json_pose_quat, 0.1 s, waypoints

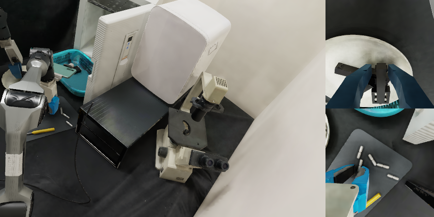R 338 35 14, 15 5 -99, 39 -92 1, 18. L 355 277 33, 16 -11 -98, 55 84 -1, 27. Camera -108 -560 879, 71 23 -67, 57 -75 35
{"right": {"position": [0.338, 0.035, 0.014], "rotation": [0.011, -0.977, -0.200, -0.078], "gripper": 0.018}, "left": {"position": [0.355, 0.277, 0.033], "rotation": [0.094, 0.284, 0.954, -0.031], "gripper": 0.027}}

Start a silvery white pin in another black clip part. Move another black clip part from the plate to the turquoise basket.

{"right": {"position": [0.336, 0.033, 0.010], "rotation": [0.009, -0.977, -0.197, -0.074]}, "left": {"position": [0.364, 0.273, 0.034], "rotation": [0.103, 0.281, 0.954, -0.024], "gripper": 0.028}}
